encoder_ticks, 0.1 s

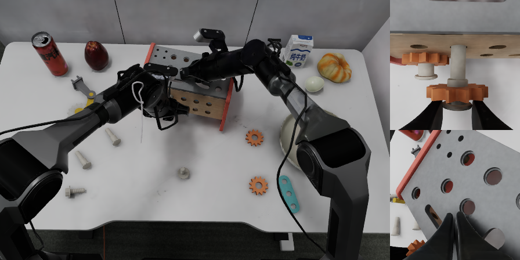R joints 24 128 -106 48 49 -27, 465 15 169, 23 72 -66, 48 -67 -57, 0. L joints -35 111 -86 5 52 -27, 371 65 129, 25 -12 -96, -19 -98 7, 24. Camera -2 -5 851, 41 -1 -91, 3 -100 3
2321,3500,845,2597,2609,1744,0,1646,3309,1071,2105,2642,1744,24

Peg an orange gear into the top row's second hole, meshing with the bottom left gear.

2319,3507,846,2587,2613,1751,0,1649,3321,1059,2108,2633,1743,0
